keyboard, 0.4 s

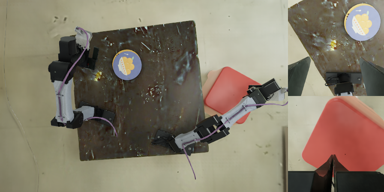R 374 1510 60, 35 93 15, 3 15 -99, 0. L -412 1249 208, 17 87 46, 94 0 -34, 87. Camera 1559, -12 99 2, 99 12 0

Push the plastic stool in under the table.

R> d68 f65 s16 k6 e7 l2
